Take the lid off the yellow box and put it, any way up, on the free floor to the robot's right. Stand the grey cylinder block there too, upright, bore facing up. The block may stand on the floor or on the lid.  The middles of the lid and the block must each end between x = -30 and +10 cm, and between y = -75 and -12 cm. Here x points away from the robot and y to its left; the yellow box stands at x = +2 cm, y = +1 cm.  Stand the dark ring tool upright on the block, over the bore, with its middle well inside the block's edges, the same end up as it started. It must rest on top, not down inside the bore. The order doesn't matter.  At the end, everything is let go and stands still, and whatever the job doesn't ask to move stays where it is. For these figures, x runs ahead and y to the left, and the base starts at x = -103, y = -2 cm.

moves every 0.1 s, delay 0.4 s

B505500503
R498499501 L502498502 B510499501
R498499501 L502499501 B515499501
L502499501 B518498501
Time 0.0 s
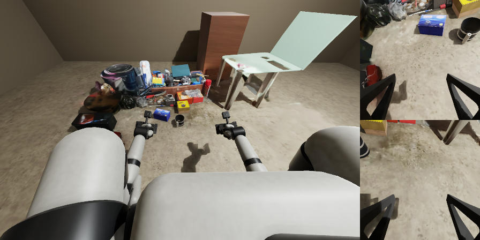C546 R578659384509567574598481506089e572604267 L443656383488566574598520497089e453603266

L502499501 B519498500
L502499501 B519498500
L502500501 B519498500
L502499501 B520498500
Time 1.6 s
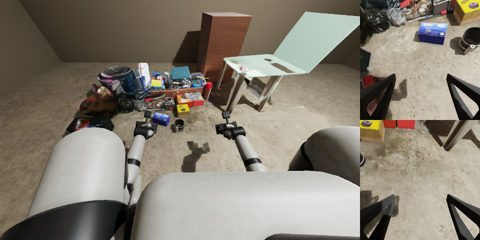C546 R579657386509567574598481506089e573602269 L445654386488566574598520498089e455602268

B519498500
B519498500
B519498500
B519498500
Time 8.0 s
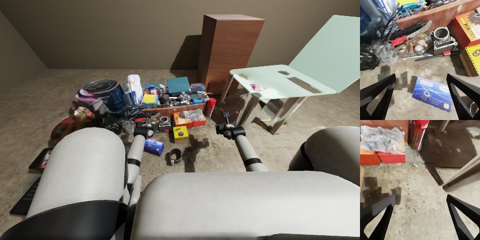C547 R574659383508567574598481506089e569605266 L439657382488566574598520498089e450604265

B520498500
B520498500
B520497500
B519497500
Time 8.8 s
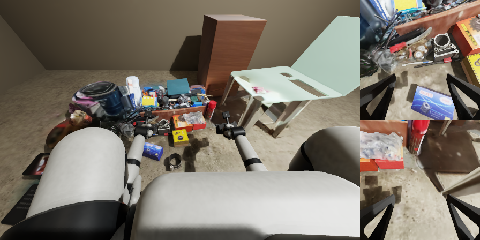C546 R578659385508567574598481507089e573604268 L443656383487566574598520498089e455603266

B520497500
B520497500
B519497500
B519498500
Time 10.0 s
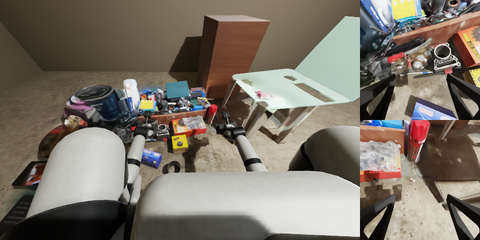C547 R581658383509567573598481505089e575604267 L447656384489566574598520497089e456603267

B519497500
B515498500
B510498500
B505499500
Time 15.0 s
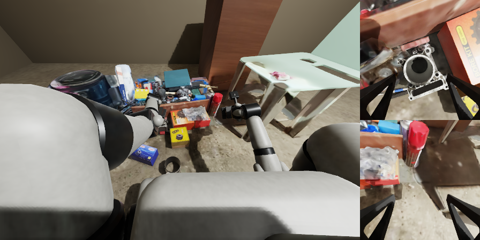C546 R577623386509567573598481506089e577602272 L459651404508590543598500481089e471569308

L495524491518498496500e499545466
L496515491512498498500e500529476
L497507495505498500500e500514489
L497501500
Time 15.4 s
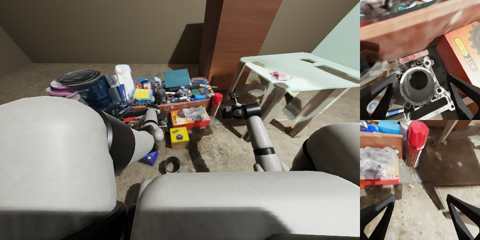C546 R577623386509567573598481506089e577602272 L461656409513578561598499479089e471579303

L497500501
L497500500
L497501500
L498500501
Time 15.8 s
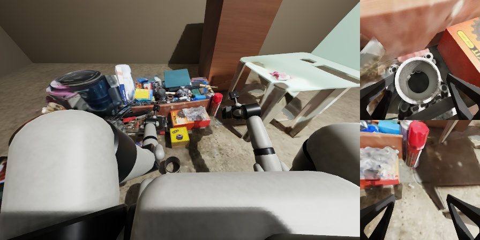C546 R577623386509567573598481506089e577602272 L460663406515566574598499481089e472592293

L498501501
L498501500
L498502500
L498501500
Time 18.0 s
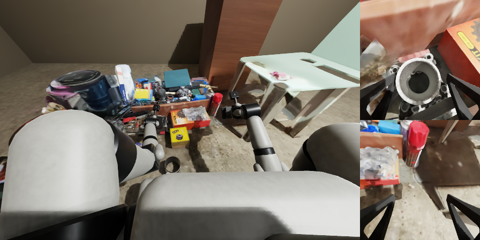C546 R577623386509567573598481506089e577602272 L460662406515566574598499481089e472592293

L499501500500500500460
L500501500500500500460
L500501500500500500460
hold
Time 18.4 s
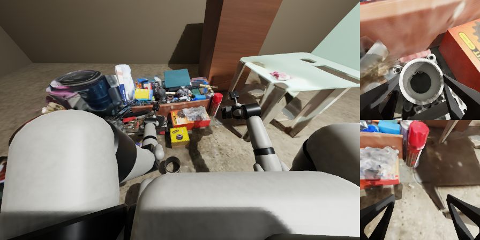C546 R577623386509567573598481506089e577602272 L459662406514566574598500481069e471592293

hold
hold
hold
hold
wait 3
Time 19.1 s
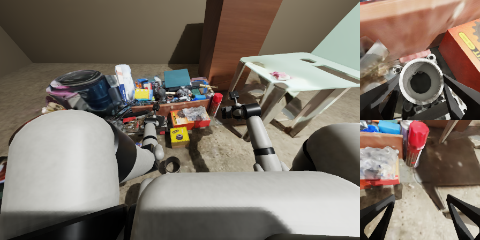C546 R577623386509567573598481506089e577602272 L459662406514566574598500481069e471592293

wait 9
L500500503
L499498505501500499490
L499495507
L497490510502499500490
L497485514503499500490
L496482517504499500490
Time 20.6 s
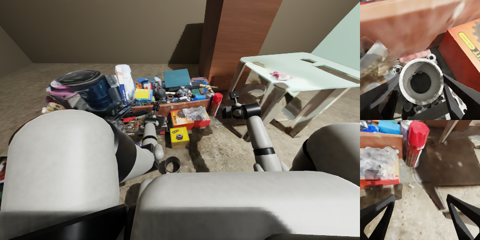C546 R577623386509567573598481506089e577602272 L459662406514566574598500481069e471592293

L495471519505500501490
L495460521506500501490
L496443521506500501490
L498431520506501501490
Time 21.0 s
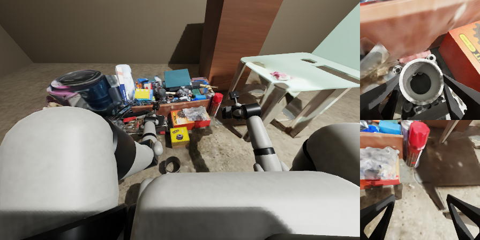C546 R577623386509567573598481506089e577602272 L460662408515566573598498481069e470589295

L504428514507503501490
L509435506506505501490
L515455493504508501490
L518470484503510502490
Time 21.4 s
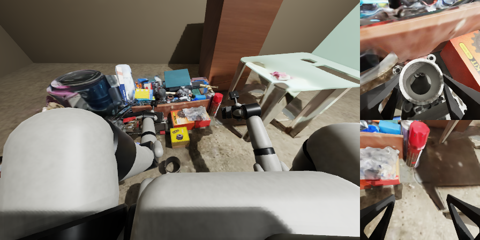C546 R577623386509567573598481506089e577602272 L457653409514567573599497483069e471591294

L518478483502510502490
L520482484503509502490
L523480486504509502490
L528479486505511501490
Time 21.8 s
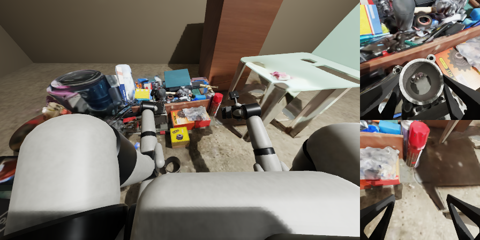C546 R577623386509567573598481506089e577602272 L462635409520564574597496477069e472595289

L517481495504507501490
L514485495504506502490
L521484492505507502490
L531484487505510501490
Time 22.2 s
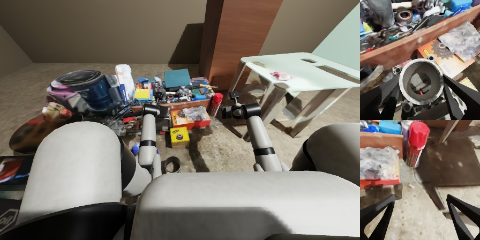C546 R577623386509567573598481506089e577602272 L473633398530565569593497463069e469602280

L522486494504507500490
L516487495504506501490
L520485492504507501490
L530484488504510501490
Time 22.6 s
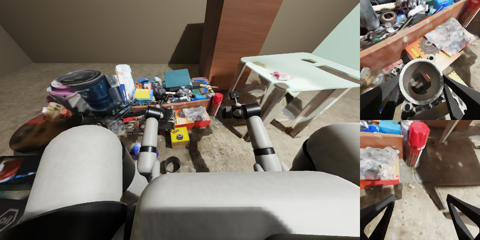C546 R577623386508567573598481506089e577602272 L482632392536565566589498454069e468604275

L522486494504507500490
L517486495505506500490
L521485492505507501490
L531485488505510500490
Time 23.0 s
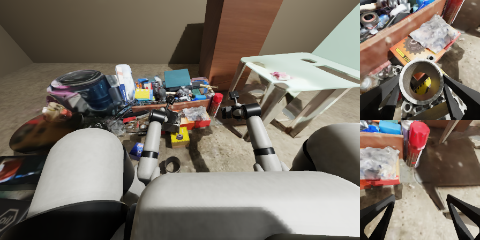C546 R577623386508567573598481506089e577602272 L492633386543566562584497445069e467606271

L522485495504507500490
L517487495505506500490
L520487491505506500490
L530488485505509500490
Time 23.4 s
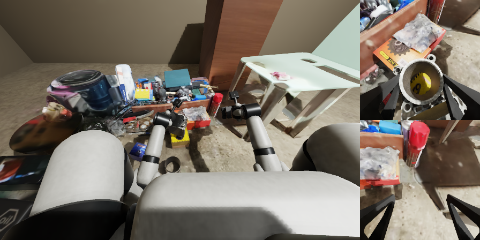C546 R577623386509567573598481506089e577602272 L499633381548566558579497439069e466607268

L521489493505506500490
L514490495505504500490
L517490491506504500490
L526491484506505500490
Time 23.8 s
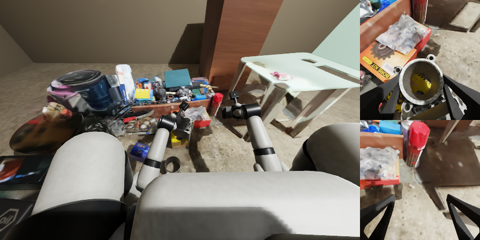C546 R577623386508567573598481506089e577602272 L511634373555565552571496429069e465608265

L519491491504504499490
L515492493505503499490
L516491493506503500490
L525493485506505500490
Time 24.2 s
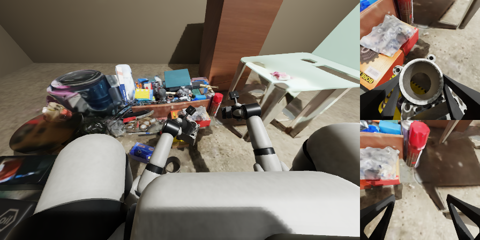C546 R577623386508567573598481506089e577602272 L520636366559565548565497424069e465609261

L520492490504504498490
L516491493505503499490
L517491493506503500490
L526492486506505499490
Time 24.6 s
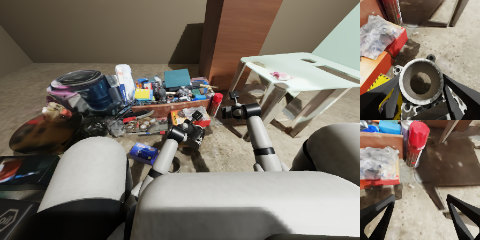C546 R577623386508567573598481506089e577602272 L528638358562565544561497421069e465610257

L520491491505504498490
L516494493505503499490
L518497492506503499490
L524499486505504499490
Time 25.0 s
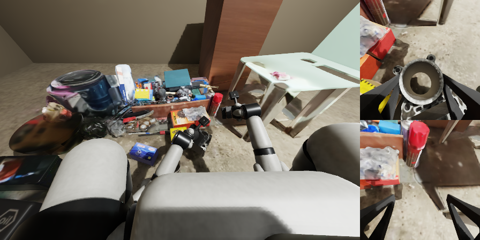C546 R578623385508567573598481506089e578603271 L537641349564565541556497417069e467610253

L522510487503504498490
L513519496504502499490
L504512505504499500490
L503508508504499499490
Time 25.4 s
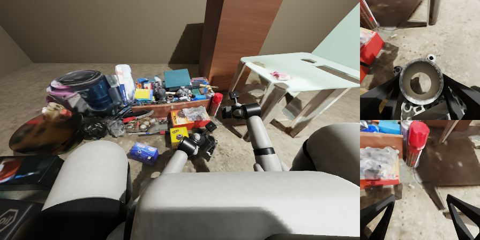C546 R578623385508567573598481506089e578603271 L545643342567564538551497414069e468611250

L505505511506500498490
L504508511505499498490
L503502509503499498490
L505497508503499497490
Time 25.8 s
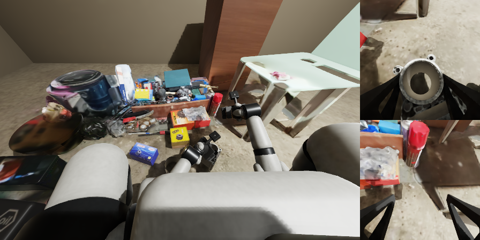C546 R578623385508567573598481506089e578603271 L549653336568565534548496412069e469611247

L506494510504499497490
L505496510504499498490
L504496509504500498490
L504495509504500498490
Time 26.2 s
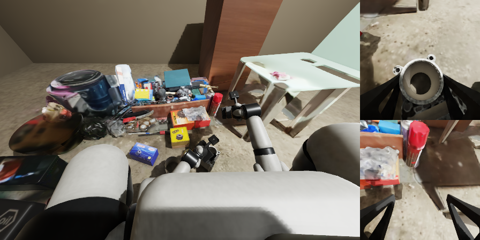C546 R578623385508567573598481506089e578603271 L548660336567566534548497412069e470612246

L503497508503499499490
L502498508
L501500507
L500502506
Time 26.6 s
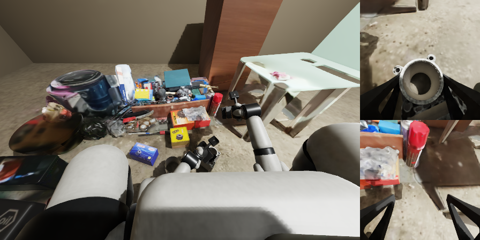C546 R578623385508567573598481506089e578603271 L549662336568564535547498412069e470612246

L501500505
L500500505
L499500505
L500500505
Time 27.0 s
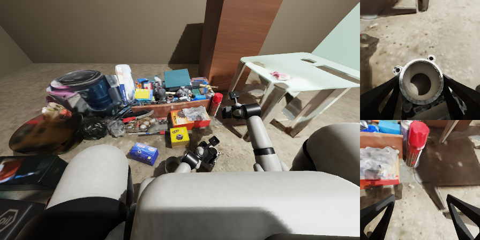C546 R578623385508567573598481506089e578603271 L550662336569564535547498412069e471612246

L500500504
L499500505
L499500505
L500500505
L500500505
L499500505
L499500505
L499500505
L499500505
L499500505501499500522
L500500504501499500522
L500500504501499500521
L498503502501500501505
L498504501
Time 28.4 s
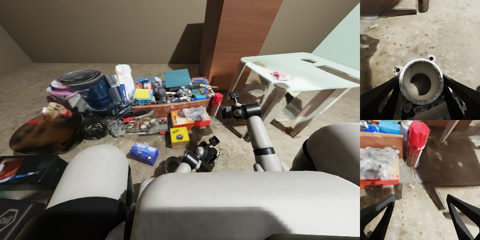C546 R577623386508567573598481506089e577602272 L550662337569563536547498412069e470611247

L497504500
L497505500
L497504500
L497504501
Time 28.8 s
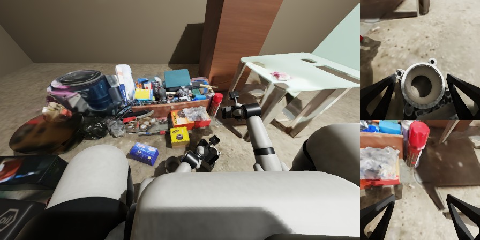C546 R577623386508567573598481506089e577602272 L550661338569562537547499412089e470611247

L496500500499498502500
L495496500499497503500
L493483499498495506500
L490474497496493509500
L491475499497493508500
L490483502499495507500
L492495502499497505500
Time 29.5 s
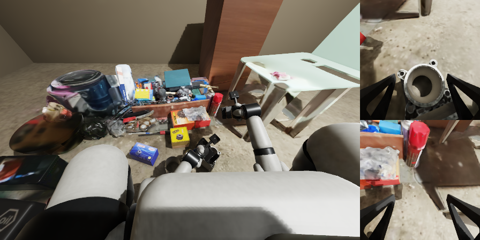C546 R577623386508567573598481506089e577602272 L550658338567564537550498413089e470611248

L495498503
L496503502
L496503502
L496503502
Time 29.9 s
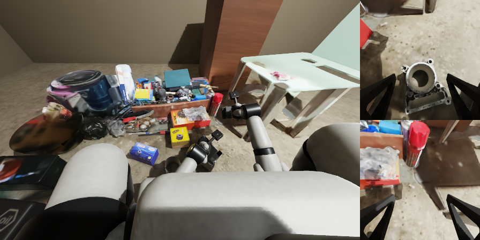C546 R577623386508567573598481506089e577602272 L548650336559571538556498417089e471611248

L496503502
L496503502
L496503502
L497502501
L497503501
L497502502
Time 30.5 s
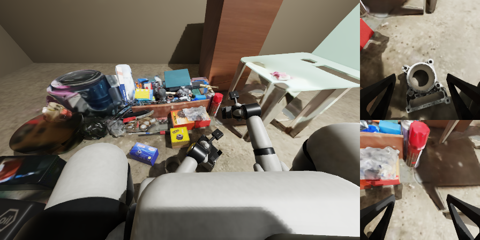C546 R577623386508567573598481506089e577602272 L547649337559571538556498417089e471611249

L497502502
L497502502
L497502502
L498502501
L499502501
L499502501
L499502500
L499502500
L499502500
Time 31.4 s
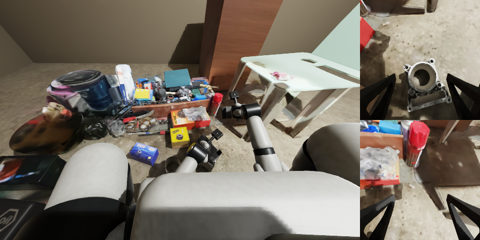C546 R577623386508567573598481506089e577602272 L547649337558572539556499417089e471611249

L499502500
L499502500
L499502500
L499502500
L499502500
R495504499499499501460 L492501503499497499460
R490506498498499502460 L485501506498495499460
R484510497496497504460 L475499512495491498460
R476513497494496506465 L471499511493489497465
R477512498495496505481 L476498509494490497481
R477511498495496505494 L480496508494491496494
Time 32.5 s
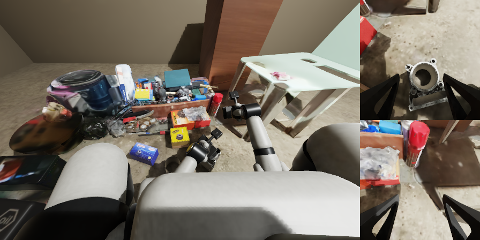C546 R577623386509568573598481506065e577602272 L545648339557572540558500419066e471611249

R476513496495496506500 L477497509493490495500
R477512497495496506500 L475497511493490495500
R476513496495496506500 L477496510493491495500
R476513496494496506500 L476496511493490495500
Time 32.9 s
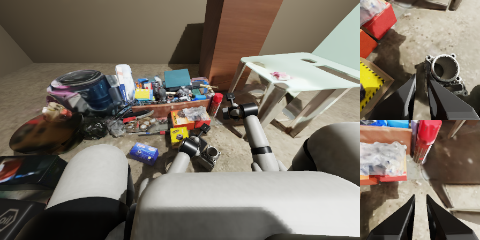C546 R571627384503572569599486510019e576602273 L532648344550574544570495429019e471611248

R476512497495496506500 L476496512495490496500
R476513497495496506500 L478496511495490495500
R474514496494496506500 L475497512493490495500
R474514495494496506500 L476498512494491496500
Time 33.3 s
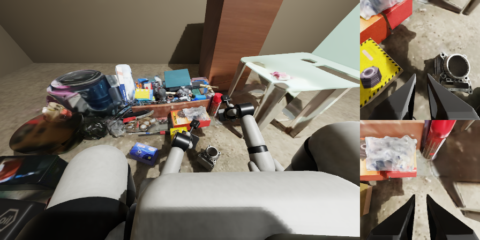C546 R563631383495577564599494515019e574602274 L520647349546577545580486442019e473612249

R471514496494495507500 L479500514495491495500
R468517495493494508500 L477506513494490495500
R468518495493494508500 L476508511494490496500
R468518495493495507500 L479505513495491495500
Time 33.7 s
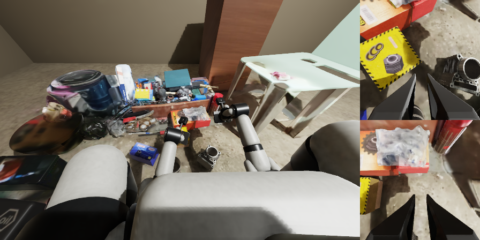C546 R555636381487581558598502519019e571602276 L507647353540579546588480458019e475612252

R467518495492495508500 L477506514494490495500
R465516495492495508500e496495511 L477506513494490496500
R471514496494495507500e498494510 L483505512496492495500
R479512498496496504500 L486505511497493495500
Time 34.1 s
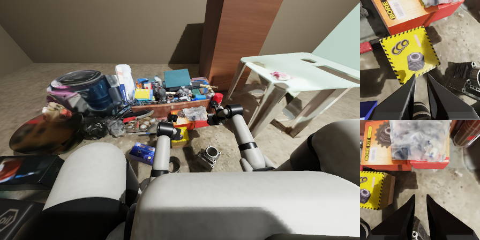C546 R545642380477584549596512525019e569601279 L495648358535581546593475473019e477611257

R482511498496497504500 L488504509497494496500
R482509498497497504500 L493502508497496496500
R484506499498498504500 L495502507498497497500
R489504500498498502500 L498502505499498497500
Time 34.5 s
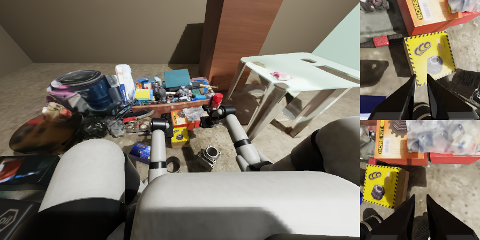C546 R534648377466586538593524529019e567599282 L484651363531584545595471489019e479610263

R490504499498498502500 L500502504499498497500
R490503500499498502500 L498502504499498497500
R489504499499498502500 L497502504499498497500
R489505498499498502500 L497502503499498498500
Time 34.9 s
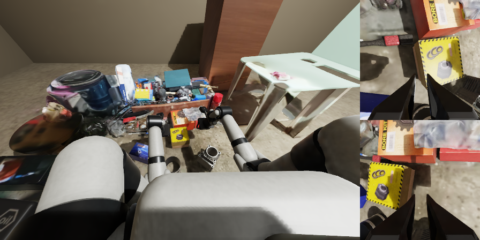C546 R529652376461586533591529530019e565598284 L479653365529585544595469497019e480608267

R489504499499499503500e503496505 L499502503499499497500
R492503500e504496505 L501501503
R498502501 L502501502e505499503
R502503501 L505501501e505500502
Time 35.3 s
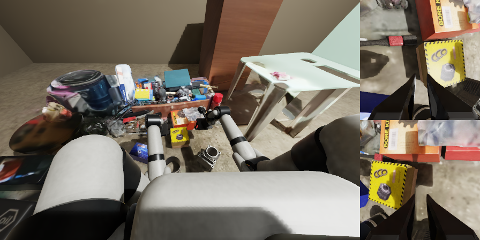C546 R526653376459586531590531531019e565598285 L476653366528585544595468501019e480608269

R501503500 L504501500
R501502500 L504502500
R501502500 L504502500
R501502500 L504502500
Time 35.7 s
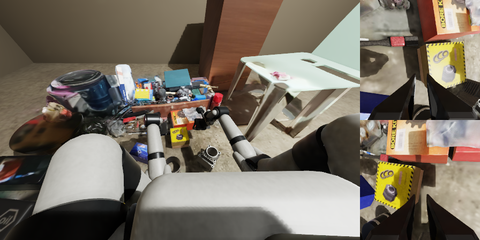C546 R523653376456585530588535531019e565597286 L475653367529585543594467502019e481607271

R501502500 L504502500
R501503500 L504502500
R500502500 L504502500
L504501500
L503500500
R500502500
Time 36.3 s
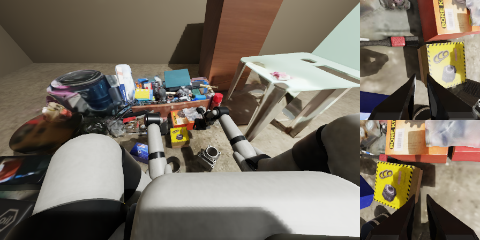C546 R523653376456585530588535531019e565597286 L475653367528586543594467502019e481607271

R499502499
R497508498 L502506501
R495513497 L503512501
R491523495499501500500 L505522500500501500500
R489532494 L506530498499502500500
R487533492499501500500 L506532497
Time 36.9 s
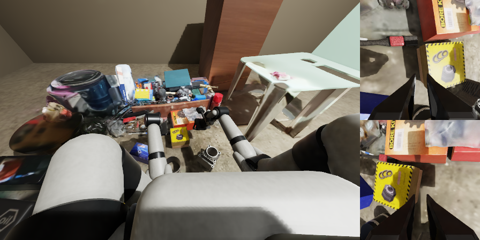C546 R523653376456585530589534531019e565597286 L475653367529585543594467502019e481607271

R488528493 L505528499
R489516497 L508516501
R488509498 L509509501
R487504499 L508505501
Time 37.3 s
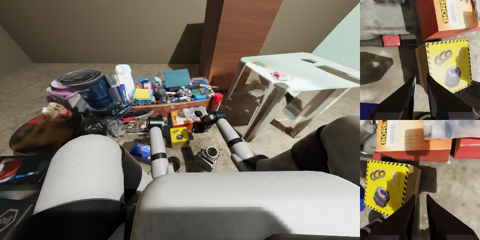C546 R521662375458585531589534530019e563597286 L478662368532585543594465499019e484607271

R487503498 L509504501
R492502498 L509503500
R492502498 L508502500
R493496497 L508496499
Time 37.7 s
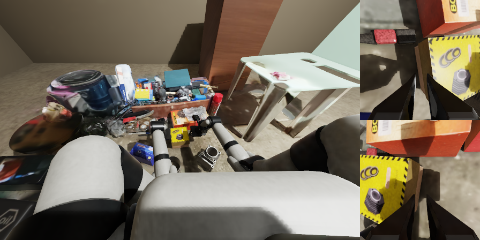C546 R517668374458585531589534530019e561598286 L480667368531585543594466500019e486606271

R493490497 L508490500
R494479498 L508478500
R493470498 L507469502
R492466499 L507466502
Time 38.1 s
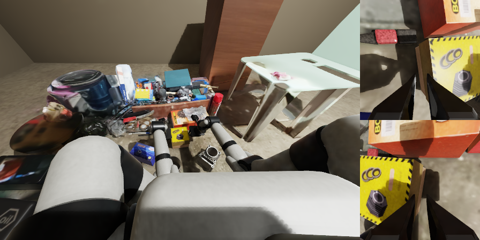C546 R516668374459586531590533529019e560598286 L481667368529586543594467501019e487606271

R493467499 L506466503
R492476498499500503500 L505472503
R490483497499500503500 L503480503
R490493496499499503500 L504491501e503500501
